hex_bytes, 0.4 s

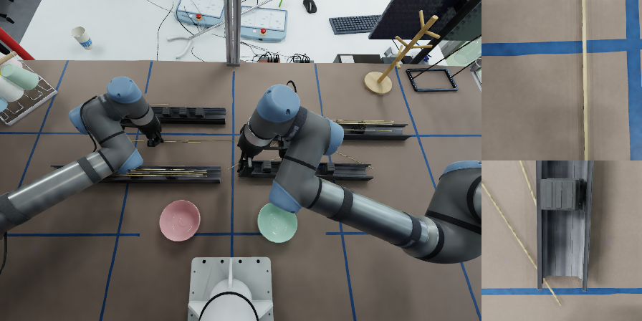R 12 653 262, -24 97 -1, 0 -1 -100, 88. L -312 795 398, 0 100 0, 1 0 100, 2. Camera 808, 2 93 37, 100 -2 0

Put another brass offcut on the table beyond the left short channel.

80080080080080080001380B7FD60A800800800FEE
